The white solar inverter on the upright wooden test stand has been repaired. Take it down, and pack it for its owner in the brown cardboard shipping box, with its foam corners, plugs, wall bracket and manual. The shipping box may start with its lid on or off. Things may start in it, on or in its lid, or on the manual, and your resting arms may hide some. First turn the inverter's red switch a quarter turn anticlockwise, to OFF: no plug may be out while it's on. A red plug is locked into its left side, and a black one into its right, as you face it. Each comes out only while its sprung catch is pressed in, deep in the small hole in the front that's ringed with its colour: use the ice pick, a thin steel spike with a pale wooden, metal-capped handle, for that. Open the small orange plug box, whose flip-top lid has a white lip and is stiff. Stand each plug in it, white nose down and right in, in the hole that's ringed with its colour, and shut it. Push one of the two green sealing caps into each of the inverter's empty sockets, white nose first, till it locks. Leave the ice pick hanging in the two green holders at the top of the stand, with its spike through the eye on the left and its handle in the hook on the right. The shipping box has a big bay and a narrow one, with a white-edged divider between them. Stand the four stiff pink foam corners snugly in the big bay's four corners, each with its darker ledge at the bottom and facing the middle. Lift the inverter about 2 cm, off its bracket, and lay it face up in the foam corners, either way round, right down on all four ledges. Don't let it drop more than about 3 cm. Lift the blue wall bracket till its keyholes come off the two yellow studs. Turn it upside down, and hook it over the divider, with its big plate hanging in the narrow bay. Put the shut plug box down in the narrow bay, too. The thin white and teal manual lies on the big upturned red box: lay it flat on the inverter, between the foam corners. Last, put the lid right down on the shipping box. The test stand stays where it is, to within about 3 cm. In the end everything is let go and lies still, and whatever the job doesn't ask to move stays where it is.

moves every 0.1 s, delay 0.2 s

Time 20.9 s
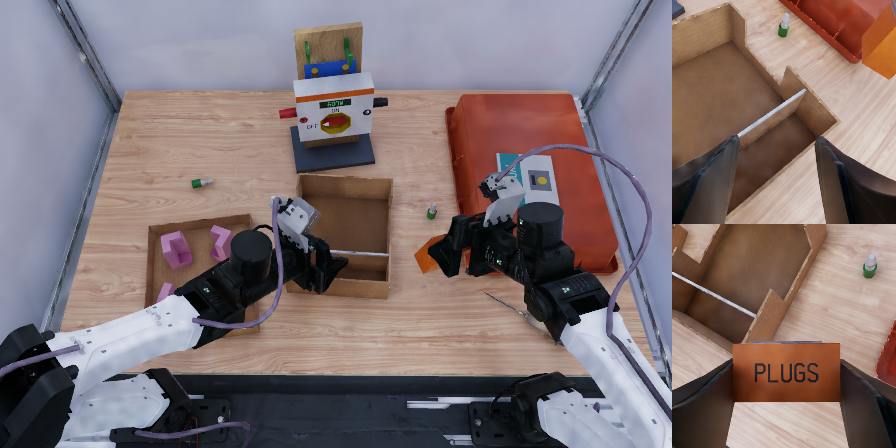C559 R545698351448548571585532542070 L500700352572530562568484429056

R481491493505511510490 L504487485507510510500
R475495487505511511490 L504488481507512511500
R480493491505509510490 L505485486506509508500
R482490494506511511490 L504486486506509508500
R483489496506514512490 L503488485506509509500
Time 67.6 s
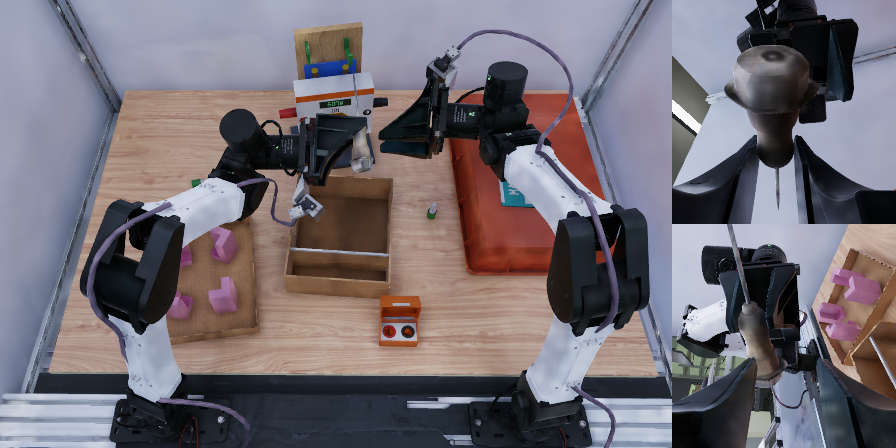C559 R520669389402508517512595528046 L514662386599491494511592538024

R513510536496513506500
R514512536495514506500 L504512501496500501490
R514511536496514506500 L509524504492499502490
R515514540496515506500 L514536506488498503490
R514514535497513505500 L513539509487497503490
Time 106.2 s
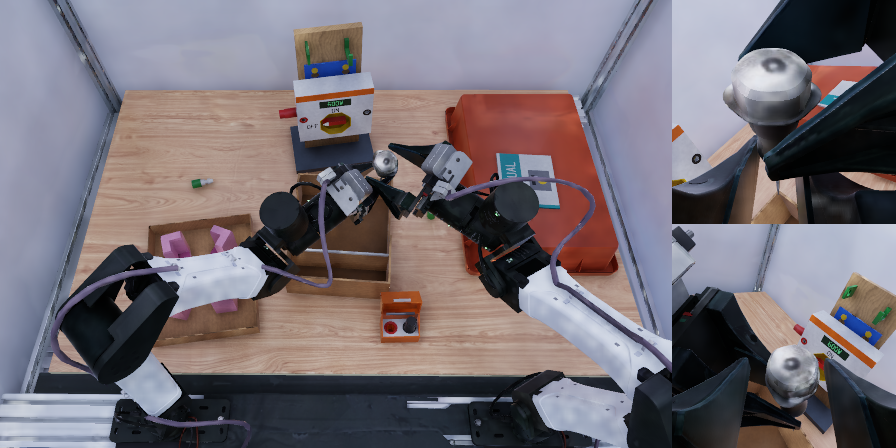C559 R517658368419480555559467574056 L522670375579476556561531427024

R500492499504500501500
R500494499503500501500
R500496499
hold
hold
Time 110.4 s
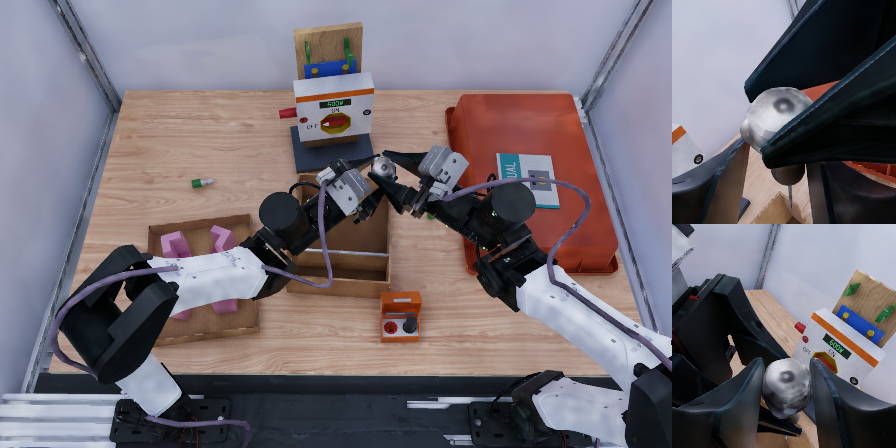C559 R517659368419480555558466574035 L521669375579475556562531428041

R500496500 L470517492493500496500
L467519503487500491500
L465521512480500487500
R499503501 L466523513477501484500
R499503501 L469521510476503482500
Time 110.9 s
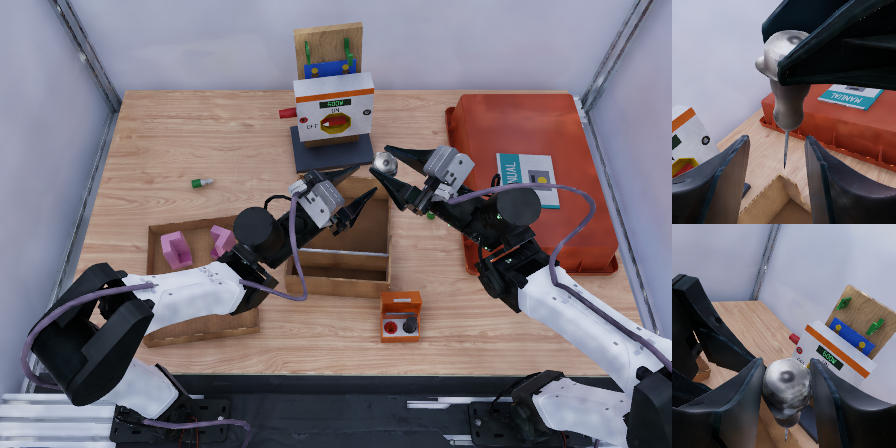C559 R517656367419476554559464573035 L511672372577474559564523427041

R499503501 L470519509475503480500
R493511501506498497490 L471519510475504480500
R487520502513495494490 L472522511474504480500
R482529502519493492490 L473524512474504481500
R481534502522492490490 L475529513472504482500
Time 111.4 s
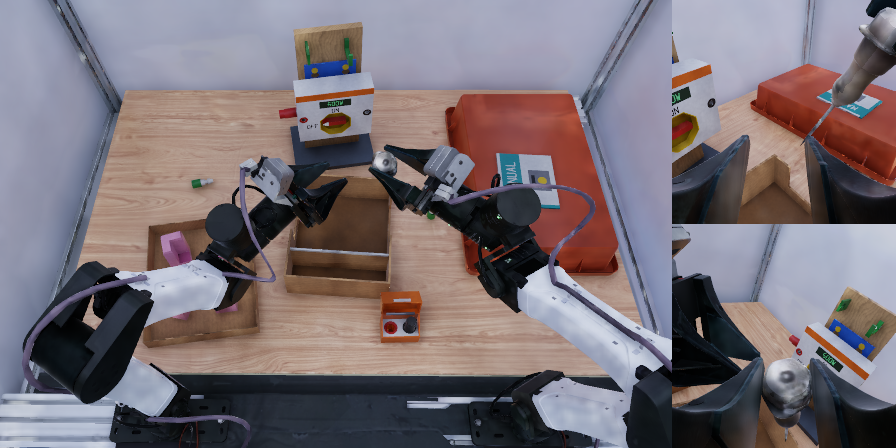C559 R516656368418474552558462572035 L498674378570472565565490425041

R481528498526491490490 L476532515471504482500
R481520496530490491490 L476532517471504482500
R481517494532490492490 L477532519471504481500
R481519494532490492490 L478530520472504481500
R481521494531490492490 L480526522473504480500
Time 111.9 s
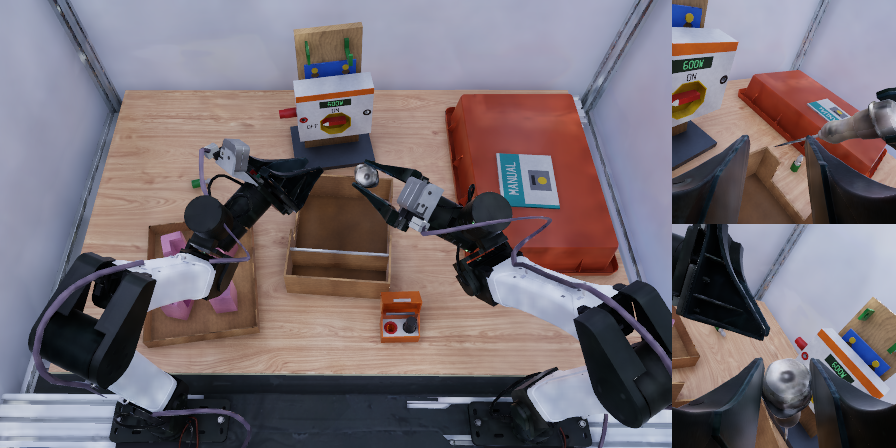C559 R509670370411475537544440566035 L488679385565476572558456432041

R481521493531490491490 L480521524474503480500
R480520494532490491490 L481516528476503480500
R480518495532490492490 L481515529476503480500
R479515497533490493490 L482518531475503480500
R479515498533490493490 L483521532473503480500
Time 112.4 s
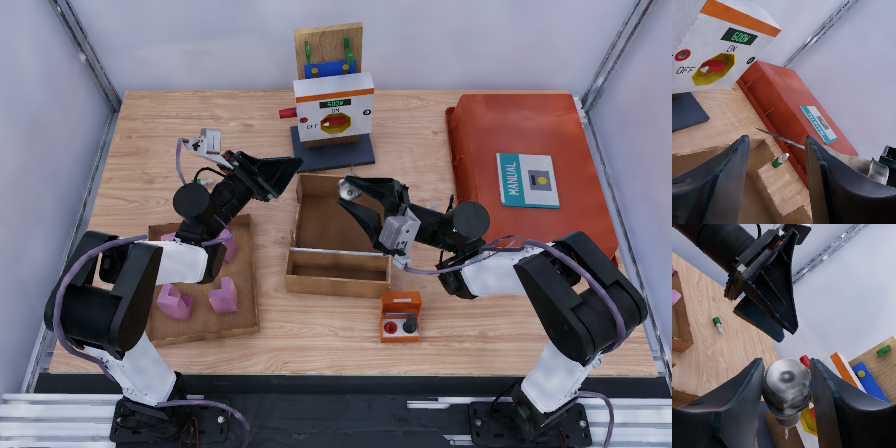C559 R502683370404477518529418550035 L480685395561481577544427447041

R479513498534490493490 L484524533472503480500
R479512497535489494490 L484526534471503480500
R479513497535489494490 L484528536471502481500
R479518498533489494490 L483529536470502481500
R484514498524492495490 L488526525476502486500
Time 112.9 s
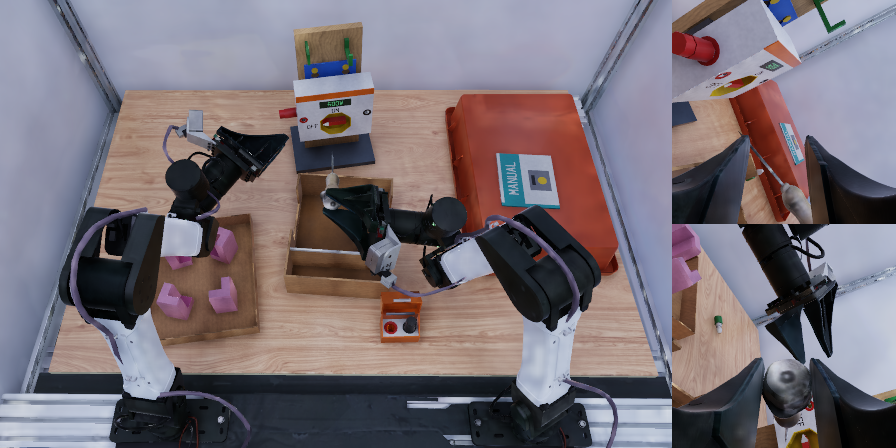C559 R495693370401485499515404524035 L474688408559486579523409467041

R487513502518494495490 L489525523478502487500
R489513506511496495490 L490525520479501488500
R490514510508497495490 L490524523480501489500
R491516510504498495490 L490524518483500491500
R494516510501499496490 L494522515486500494500
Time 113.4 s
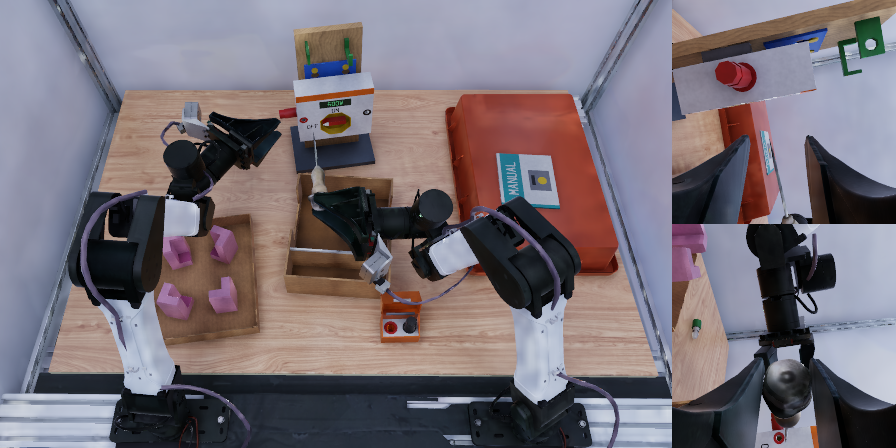C559 R491694371401489488511401499035 L471691417559492580507401485041

R495513511499499496490 L498521513489500496500
R496510513498500497490 L500518513491500497500
R496509513497500497490 L501518513492500498500
R496509513497500497490 L502519512492500498500
R497510514496500497490 L502519512493500499500
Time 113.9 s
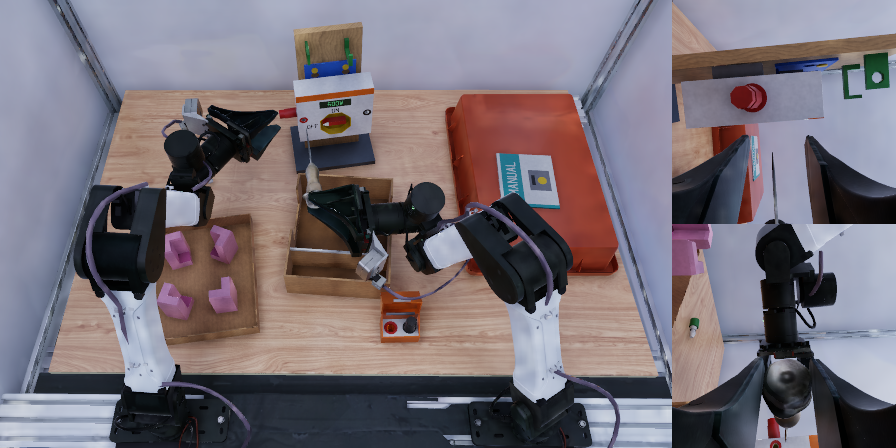C559 R489696372402491486510401495035 L470692422559495581502400492041

R497510514496501497490 L502519511493499499500
R499511512496501497490 L501520508493499499500
R500510511496501497490 L501519505493500499500
R501510510496501497490 L501519504494500500500
R500510509496501497490 L501518504494500500500
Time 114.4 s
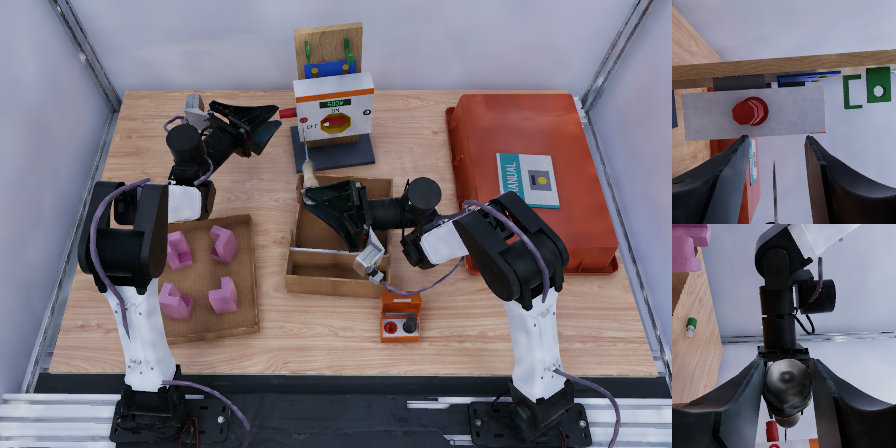C559 R488696374402491484510401495035 L471692424559495581500400494041

R500510509496502497490 L501518503494500500500
R500510508496502497490 L501518503494500500500
R500509508497502498490 L501517502495500500500
R501506506497501499490 L501512502496500500500
R500504504 L501504501
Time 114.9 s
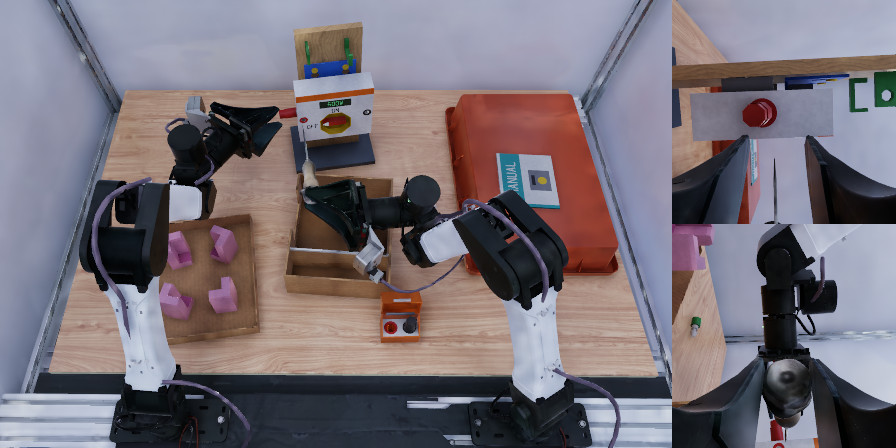C559 R488697375401492485508400497035 L471696425559498581500400498041

hold
R500498500 L501496500
R500497500 L500496500
R500497500 L500497500
R500497500 L500497500
R500497500 L500497499
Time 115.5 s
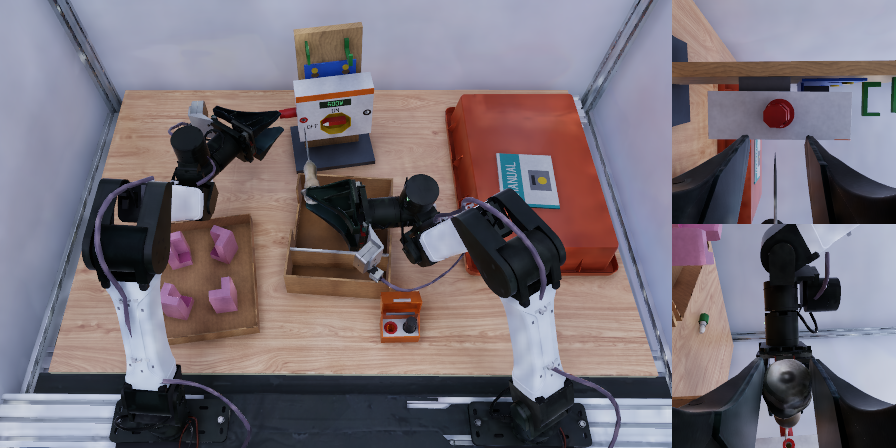C559 R488699376401493486507400498035 L471697425559500581500400500041

R500497500 L499497499
R500497500 L500498499
R500497500 L500498499
R500498500 L500497499
R500496501502501500490 L504498503
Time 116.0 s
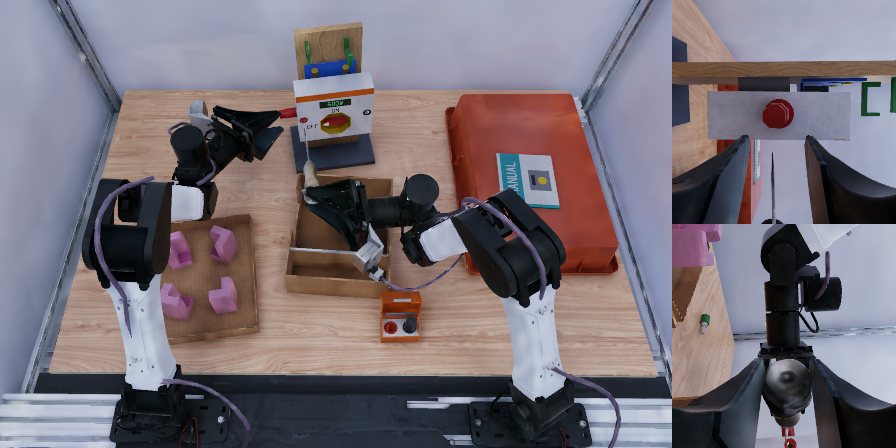C559 R488699376401493486507400499035 L471697425559500580500400500041

R501495503503501500490 L508498506
R501495503 L508498506
R501496502 L508502508
R501497502 L505509508
R501498501 L504512510
R501498501 L505514510497499501500
R501498501 L505514511497499501500
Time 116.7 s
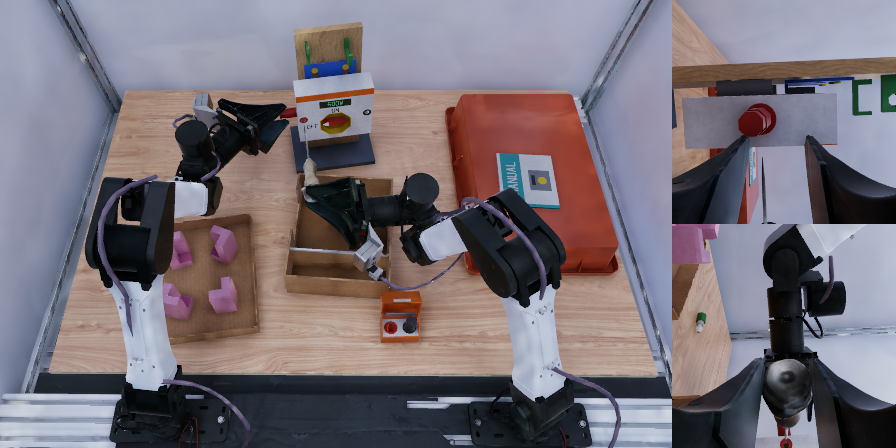C559 R488698377401492486508400498035 L474694427560497580500400496041

R501498501 L506513511
R501497500 L504511509
R501495500 L502510507
R500495499 L500510504
R500495499 L499510504
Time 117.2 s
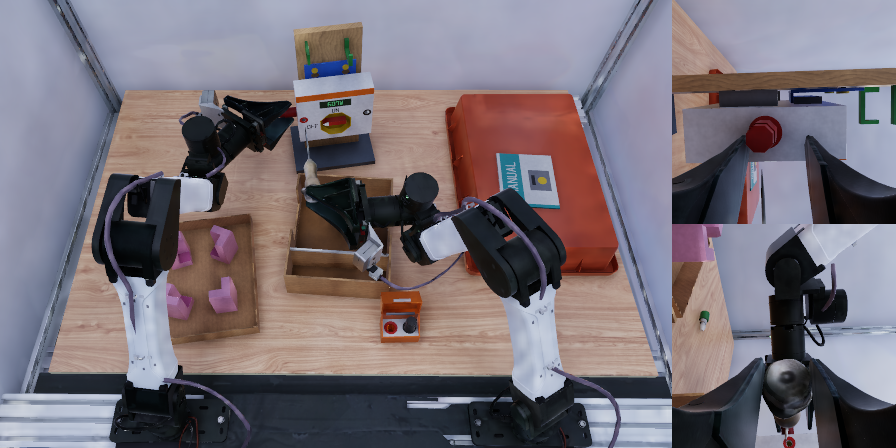C559 R488699377401493486507400498035 L477695430560498580500400497041

R500496499 L499510503
L500510503
L499510503
L500507502
L500503501
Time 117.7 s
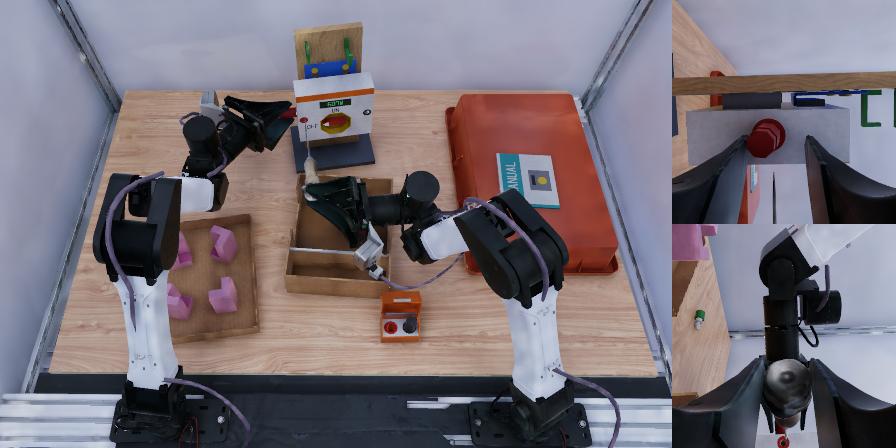C559 R488698377401493486507400497035 L476696430560499580500400498041

hold
hold
hold
hold
hold
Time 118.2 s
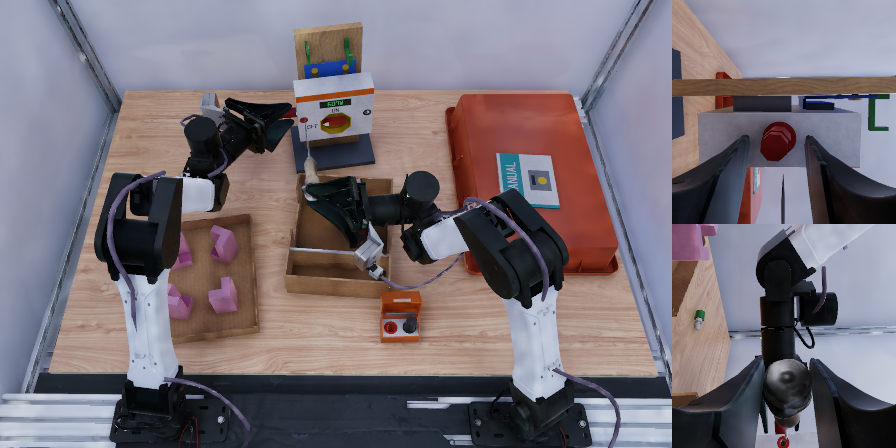C559 R488698377401493486507400497035 L476698431559500580501400499041

R500502503
R501503506
R501503506
R500503509
R500505509
R499507510
R499510511
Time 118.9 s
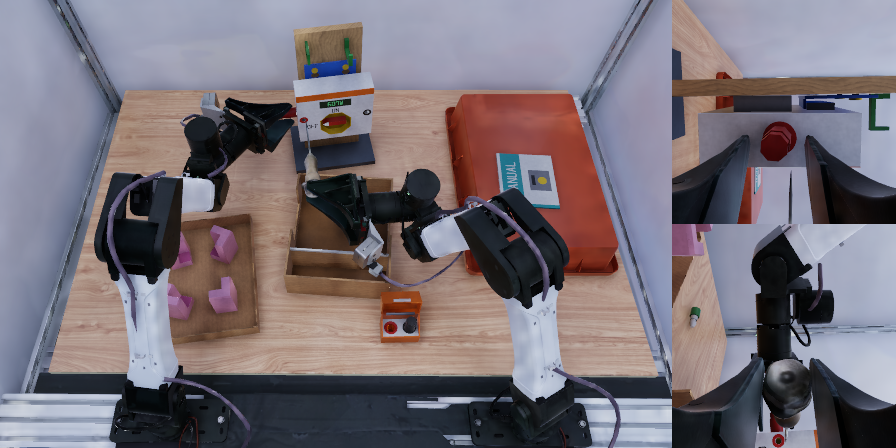C559 R488695379401492487509401495035 L476698431559500580501400499041

R499514509497499499490
R499518506496499498490
R499519505495499498490
R500519505495500498490
R500519505495500498490
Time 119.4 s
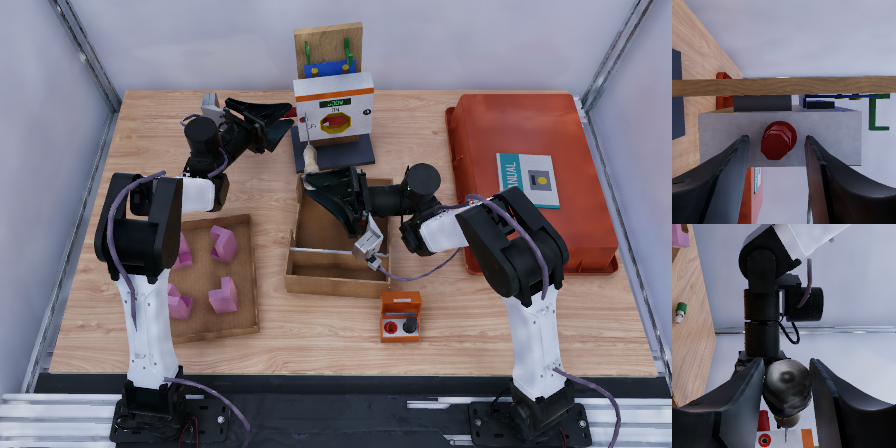C559 R488693380401491486510401492035 L476698431559500580501400499041

R500519505495500498490
R500517505495500498490
R500514505495500498490
R501509505495501498490
R501506505495502498490
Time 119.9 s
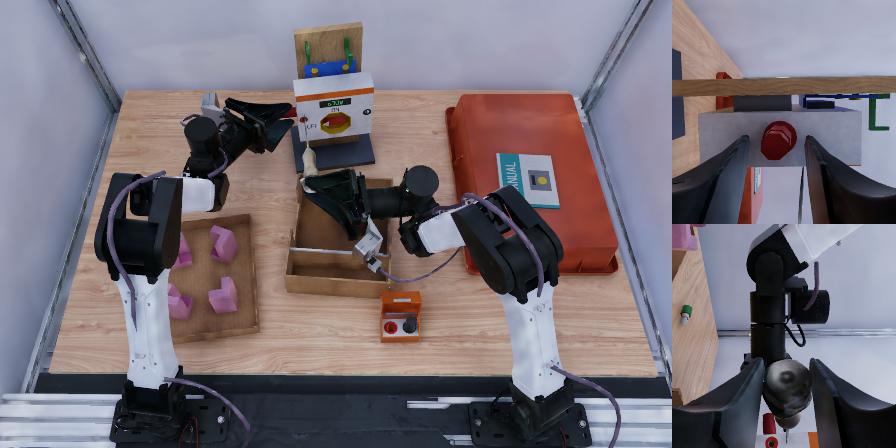C559 R487696380402492484509401493035 L476698431559500580501400499041

R502505505495502498490
R502505505495502499490
R502504505496502499490
R502504505496502499490
R502504505496502499490
R502503504497502499490
R502503504497502499490
R502503504497502499490
R502502504498502499490
R502501504
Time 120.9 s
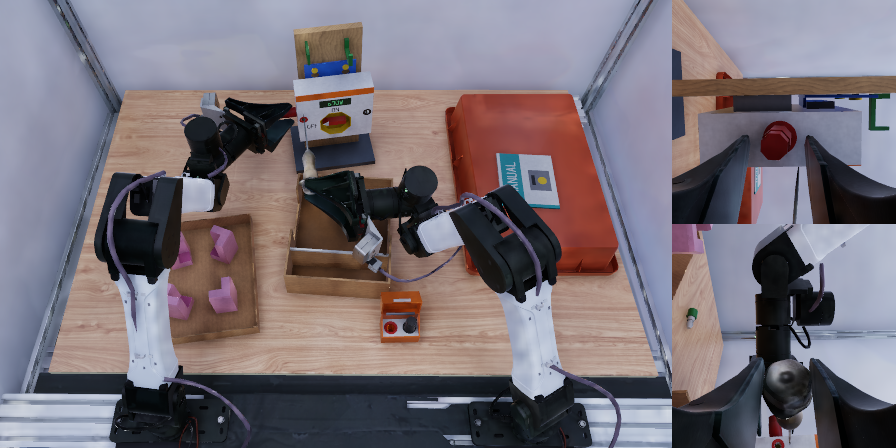C559 R487697380402492484509401494034 L476698431559500580501400499041

R502500504
R502499504
R502499504
R502498504
R502498504
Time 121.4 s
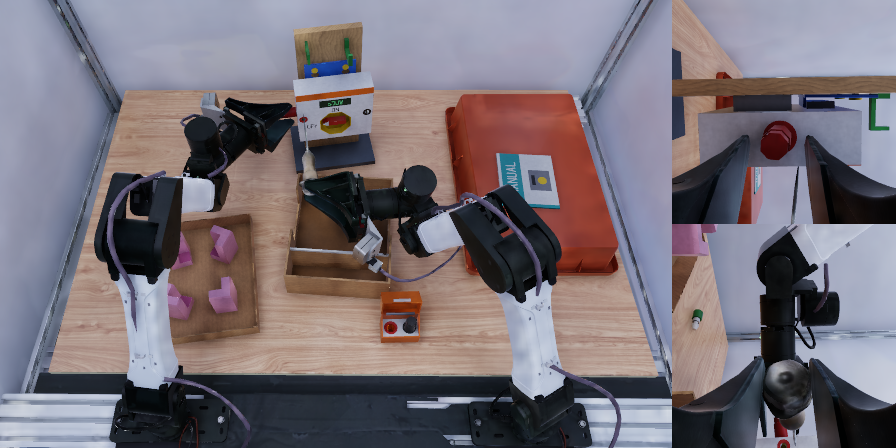C559 R487698380402493484508400496034 L476698431559500580501400499041

R502498500
R503498497
R503498495
R504498493
R504500493
R503499494503502502490
R502495491506500503490
R499494486507497503490
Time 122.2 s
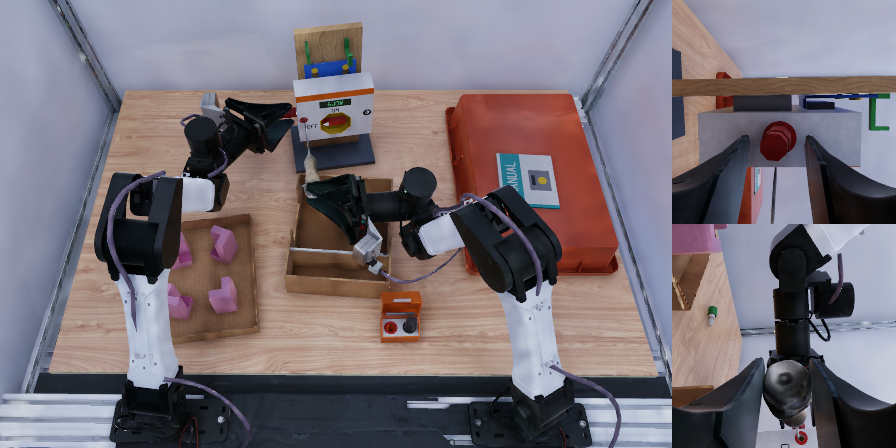C559 R489701382401494489506400502034 L476698431559500580501400499041

R498494485508497503490
R498495485508497502490
R498495485508497502490
R498495485508497502490
R498495485508496502490
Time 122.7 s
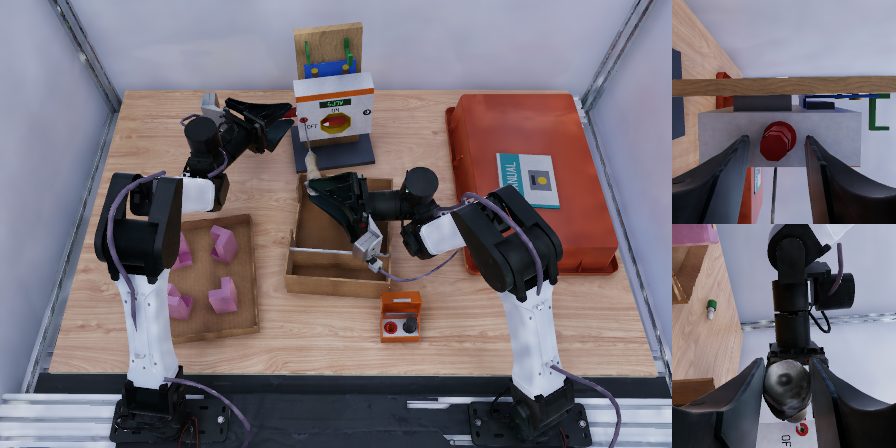C559 R489701382401494490506400503034 L476698431559500580501400499041

R497493486507495502490
R496492487507495502490
R496491489506495502490
R497491491506496502490
R497491493506497502490
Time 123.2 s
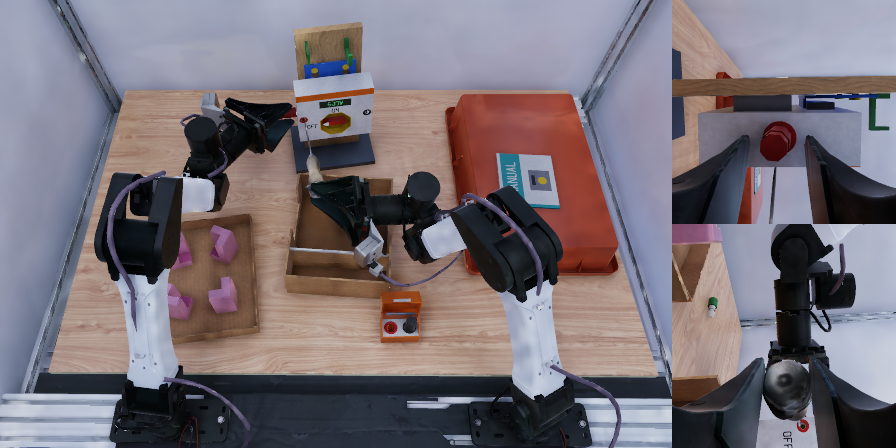C559 R490702381401494490506400501034 L476698431559500580501400499041

R498492495505498502490
R498494496503498501490
R499495499
R500497501
R500497502
